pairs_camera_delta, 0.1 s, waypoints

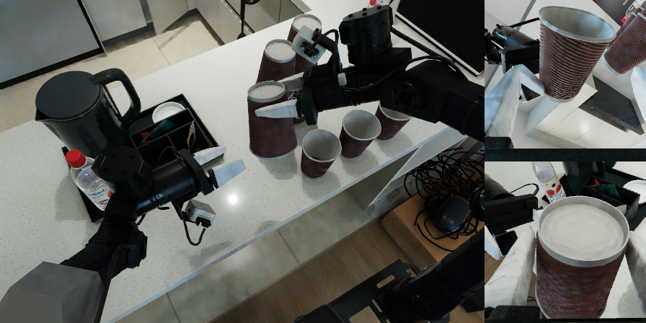R 44 -103 542, -91 11 40, 23 -66 71, 65. L -24 -6 563, 87 -43 25, -40 -31 86, 85. Camera 736, 0 -50 -87

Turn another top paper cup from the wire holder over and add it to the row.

R: position x=-20 y=+27 z=+7 rotation rx=-5.8 ry=+0.8 rz=-4.0 grip=-3 | L: position x=+0 y=-1 z=-2 rotation rx=+2.7 ry=-1.5 rz=+0.8 grip=+2
